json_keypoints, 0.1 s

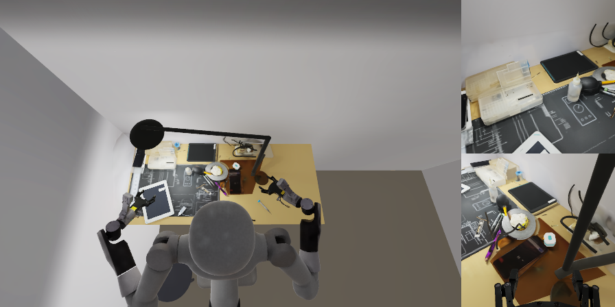R 305 -238 223, 58 68 -45, 76 -65 1, 69. L 258 436 174, 75 -31 -58, -40 -92 -2, 69. Camera 79 -25 1312, 35 -2 -94, -2 -100 1
{"right": {"points": [235.0, -319.0, 277.2, 270.5, -208.7, 222.7, 338.7, -266.5, 223.5]}, "left": {"points": [168.5, 474.0, 243.9, 240.6, 395.4, 173.0, 276.4, 477.4, 174.9]}}

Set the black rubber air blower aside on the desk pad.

{"right": {"points": [253.2, -256.0, 293.5, 269.1, -147.9, 226.7, 344.7, -195.6, 227.5]}}
